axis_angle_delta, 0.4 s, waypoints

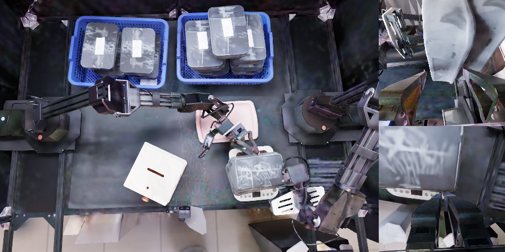R -245 -305 117, 36 7 -93, 22 -98 1, 0. L -130 -228 103, -80 -60 -7, 6 3 -100, 59. Camera -208 -14 952, 20 -1 -98, -3 -100 1

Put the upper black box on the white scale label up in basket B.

right position: 3.6 -0.7 0.0; rotation: 0.20 0.44 0.88 0.3
left position: 0.0 0.0 0.0; gripper: 6.0
